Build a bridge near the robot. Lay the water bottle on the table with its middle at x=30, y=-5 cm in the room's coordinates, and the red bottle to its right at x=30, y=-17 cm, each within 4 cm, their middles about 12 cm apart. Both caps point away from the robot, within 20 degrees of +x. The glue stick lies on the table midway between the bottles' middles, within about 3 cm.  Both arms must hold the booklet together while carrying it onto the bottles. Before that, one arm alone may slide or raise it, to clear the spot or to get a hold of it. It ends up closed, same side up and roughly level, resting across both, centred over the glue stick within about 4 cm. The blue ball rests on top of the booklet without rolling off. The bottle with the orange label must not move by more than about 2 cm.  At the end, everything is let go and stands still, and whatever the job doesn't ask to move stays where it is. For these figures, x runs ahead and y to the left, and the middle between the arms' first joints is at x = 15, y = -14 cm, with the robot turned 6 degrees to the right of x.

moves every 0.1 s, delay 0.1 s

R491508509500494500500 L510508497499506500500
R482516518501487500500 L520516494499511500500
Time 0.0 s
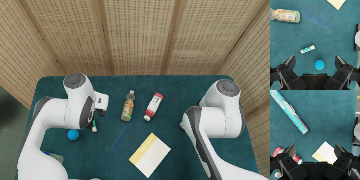C563 R574713318503600500497500400085e568629200 L451716325499600498490498400085e443628208

R479518520501486499500 L522518493499513500500
R474525525500483499500 L528524491499516500500
R472530528500481499500 L531527489498518500500
R475528526500482499500 L528525490498516499500
R474529528500481499500 L530527488498517499500
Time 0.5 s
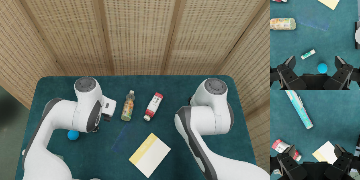C563 R567718325504600503514503401085e570627206 L459721322497600497475496403085e441628209

R473529530499480499500 L530528487498518498500
R475525528500481499500 L527525487498516498500
R474526530499481499500 L528527485498517498500
R473528532500479498500 L529527483498518498500
R476525530500481498500 L527525484498517498500
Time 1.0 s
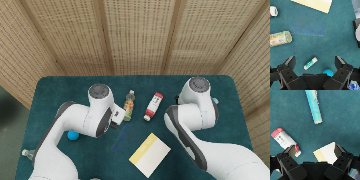C563 R557727333504600505535503407085e571623218 L468729318496600495457494410085e439627212

R474527532500481498500 L528526482498517498500
R473528533500480497500 L528528481498518498500
R476526531500481498500 L525525482498516498500
R474528532500480497500 L526527479498517498500
R473529533500479497500 L526528477498518498500
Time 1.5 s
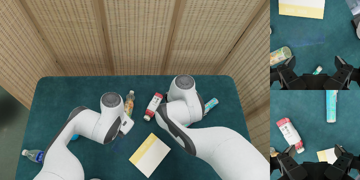C563 R548735341504600507555503417085e569621232 L476737313496600494439492421085e437626215

R475527530500481497500 L524525479498516498500
R473528532500481497500 L524526476498517498500
R472530534500480497500 L525527474497518498500
R475527531500482498500 L522525476497516498500
R474530532500481498500 L523526474497517498500
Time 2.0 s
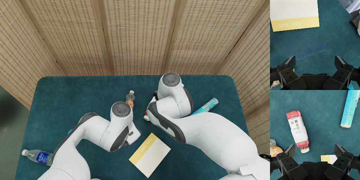C563 R539743350505599509573502431085e566621247 L485744306495600492425491435085e436625219

R474532532500481498500 L522526474497517498500
R475531531500481498500 L521525474497516497500
R480533526500485498500 L518523476498514498500
R486532521500490498500 L515520479498512498500
R492530516500493499500 L512517482498510498500
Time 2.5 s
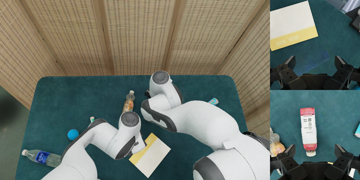C563 R531751358506599510585500447085e563625260 L491752298495599491414491450085e436624223

R495526513500495499500 L510514485498508498500
R496522511500496500500 L508512487499507498500
R497518510501496500500 L507510488499506498500
R497516509501496500500 L507510489499505498500
R498515509501496499500 L506509489499505498500
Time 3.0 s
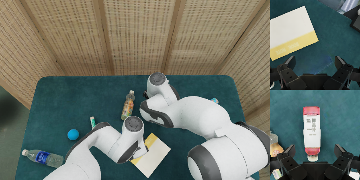C563 R529759361506599510587500450085e561627267 L494755294494599490410491457085e437623226

R498515508501497499500 L506509489499505499500
R498514508501497500500 L506509490499505499500
R499512507 L505508491499504499500
R499509507 L504507493499502499500
R500507506 L503506494
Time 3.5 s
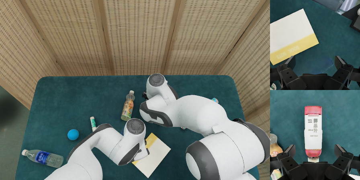C563 R529762362506599510588500452085e561628270 L496756292494599490408491461085e437623227

R500506506 L502505495
R500506506 L502504495
R501506506 L502504495
R501506505 L502504496
R500504504 L501503497
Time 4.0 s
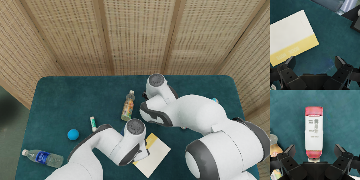C563 R529762362506599511588500452085e560629271 L496757291495599489408491461085e438623227

R500502502 L501502498
hold
hold
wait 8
R501508502 L509507492499502498500
R502517505 L519515484498503497500
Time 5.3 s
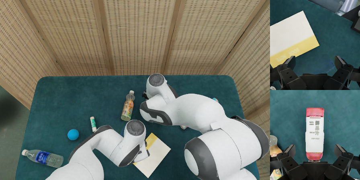C563 R529763364506599511588500453085e560630273 L496758291495599489408491462085e438622228

R503522507 L523519479498504497500
R502530508 L526525474497505498500
R502535509 L527527472497505498500
R500536510500502500500 L527528472497505498500
R499535510 L526529471497505498500
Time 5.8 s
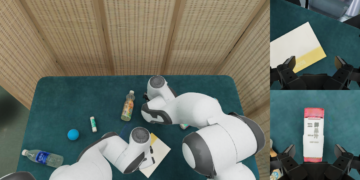C563 R530770365506599511589500454085e560632277 L505764283499599488406495467085e443621234

R499533509 L526530469496505498500
R498529508 L525529470496505497500
R498524508 L524530469496505497500
R498520507 L524531468497506497500
R498517507 L523531470497505498500
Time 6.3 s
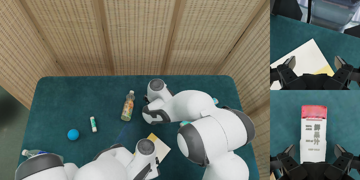C563 R531780366506599511589500455085e558637284 L514773271503599484404499473085e454621243

R498513506 L518537477497504499500
R498510505 L515542484498503499500
R498507504500503500494 L510541494
R498506504500503500494 L508538500
R498505504500503500460 L508529506
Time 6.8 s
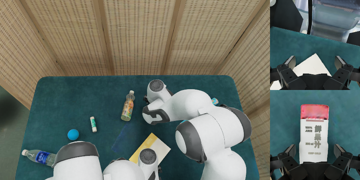C563 R531782366506599511589500455081e557639286 L517785264505598483403501476085e469624250

R498505504500503500460 L510521511
R498505503500502500460 L510512516
R499504502500501500460 L510507520
R500503501500501500460 L509504524
R500502500500500500460 L509503529
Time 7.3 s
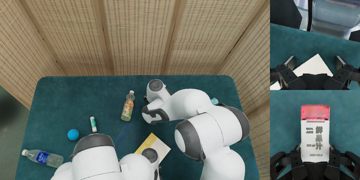C563 R530783367506599511588500453050e557639287 L519790265504598482403500477085e478628256

R500490500500500500460 L509503535
R500479500500500500460 L508504537
R500464500 L507504533
R500450499 L506504530497500501500
R500446498 L505504526497500501500
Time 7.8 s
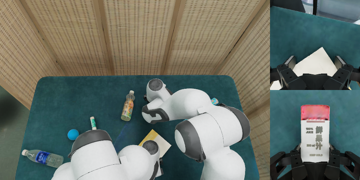C563 R530781368507599511588499452050e557639286 L521790275505599484403502477085e478629259

R500444495 L504504523497500501500
R502448493 L504504521497500501500
R503454491 L503504520
R504460490 L502504519
R504466490 L502504518
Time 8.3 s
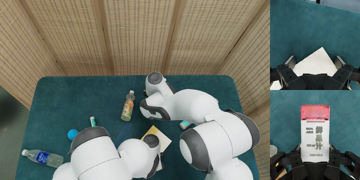C563 R529768370507599512587499451050e559633279 L522790281506598483403502477085e478630261

R504473490 L501504514
R503479489 L501504515
R503483489498498501490 L501504516
R503486489498498501490 L501504518
R503486490498498501490 L501504519
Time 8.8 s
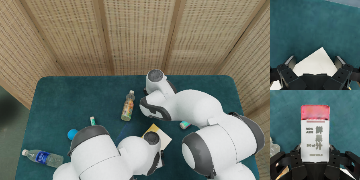C563 R530763370508599512587499451050e560632276 L523790284506598483403502477085e478630262

R503486490 L501504519
R503486491 L501504518
R503489493 L500504515
R502494495 L500504512
R500498497 L499504510
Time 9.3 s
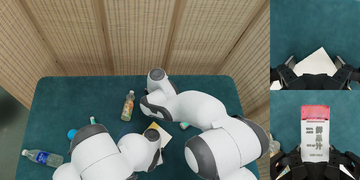C563 R530760368507599510588499452050e561630273 L524790287506598483403502476085e479630263

R499502499 L499504510
R499503501 L499504510
R499503502 L499504510
R499503503 L499504509
R499502503 L499504508
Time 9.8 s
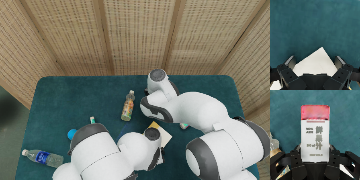C563 R531759367507599510588499452050e561629272 L524790287506598482403501477085e479631264

R499502503 L498504507
R499502503 L498504506
R499502503 L498504506
R499502503 L498504506
R499502504 L498504506
R499501504 L498504506
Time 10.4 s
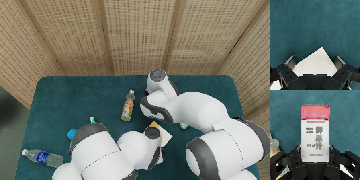C563 R531760367507599510588499453050e561629272 L524790288505598481403501477085e479631264

R499500504 L498504506
R499500503 L498504506
L498504506
L498504506
L498504506
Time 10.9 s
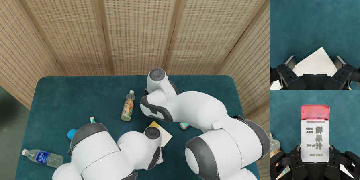C563 R530760368506599510588499452050e561630273 L524790288505598481403501477085e479631264

L498504506
R515499498500505501490 L499504506
R530498496500511502490 L498504506
R533498495500512502490 L498504506
R541496492500514501490 L499504512
R544494488501515501490 L500504519
R546491485501517502490 L501504525
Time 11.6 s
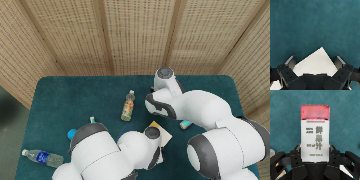C563 R540761369506599508582500443050e563630273 L524790288505598481403501477085e479631265

R534491485501513502490 L501504521
R535490484500514501490 L501504523
R536490484500516501490 L501504523
R539491483500517502490 L502504526
R500500500500500500490 L500500500
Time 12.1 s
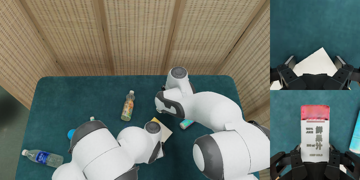C563 R554760368505600507570501429050e566628270 L524790294505598481403501477085e479632267

R500500500500500500490 L500500500
R491501501 L499500495
R494501500 L499500495
R498500500 L499500495
R498500500 L499500495
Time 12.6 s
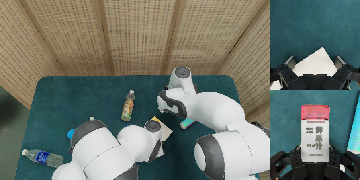C563 R557759368505600507569502427050e567628270 L525790296505598481403501477085e479632267

R507499496500505500490 L500500499
R515498493500511501490 L500500502
R524497490499517501490 L501501507
R530495486499520501490 L502501512
R532494483499521501490 L503501519
R531493479498521502490 L504501525
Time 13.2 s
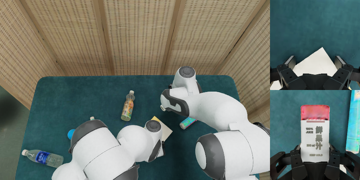C563 R563760368505600507557503418050e568628270 L525790296505598481402501478085e479632268

R527491477498521502490 L504501529
R525490475498521502490 L505501530
R522489474498521501490 L505501530
R519490473498521501490 L505501530
R516491473498521501490 L506501530
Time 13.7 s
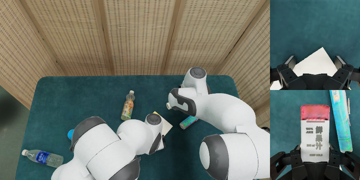C563 R573759364505600505535503406050e570627267 L526790305505598482403501477085e480634271

R513491472498521501490 L506501530
R510492471498521501490 L506501530
R507492471498521502490 L506501530
R504493470498521502490 L505501530
R502493469498521501490 L505501530
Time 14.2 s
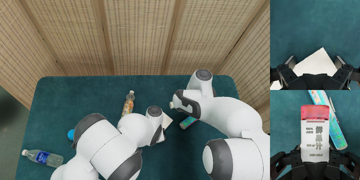C563 R578758359504600502511502401050e571625263 L527790315505598482403500476085e481636275

R499494468498521501490 L505501530
R496494468498521501490 L505501531
R494494467498522501490 L505496529
R493494467498522501490 L505491526
R492494467498521500490 L504476516
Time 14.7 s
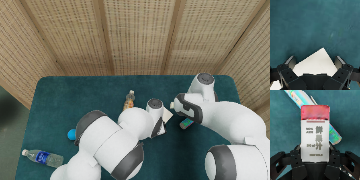C563 R578758352503600500486501401050e572624259 L528790324505598482403500476085e481638278

R491495467498521500490 L504463506
R490495468498519500490 L503451500
R491495470498518500490 L502441497
R492495472498515500490 L500441496
R492495474498515500490 L488444497499498499500
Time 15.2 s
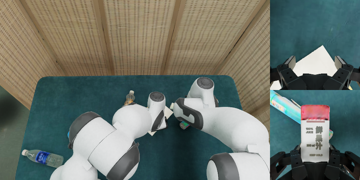C563 R577758345503600498463500407050e571623254 L529780328504598481402500478085e477635275

R492495474498515500490 L476449497498497499500
R492495475498514500490 L467455497498497499500
R493495475498514500490 L458467499497498499493
R493495475498514500490 L452477500497499499493
R493495475498514500490 L449485500496500499500
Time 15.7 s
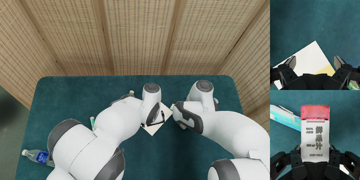C563 R575758341503600497448499415050e571622251 L522766331506598480403501476080e468628269

R494495477498511500490 L459490498497500499500
R494496477498511500490 L460491498497500499500
R495496477498512500490 L460490499497501498500
R495496476498513500490 L456489500496501498500
R495496479499510500490 L464489499497501498500
